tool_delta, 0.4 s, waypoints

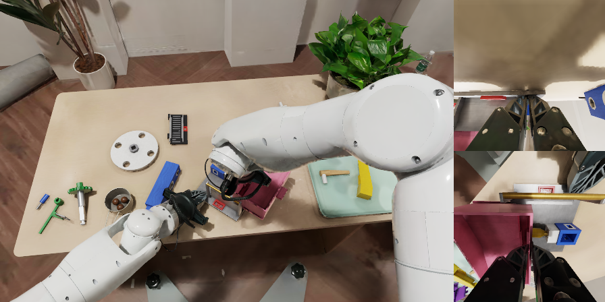R 55 720 380, 14 96 25, -84 -2 55, 3. L -68 799 359, 49 57 66, -80 0 59, 0. Camera 816, 0 85 53, 100 0 0

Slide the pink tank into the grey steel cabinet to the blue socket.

R500511500500500500497 L503499500500501500500
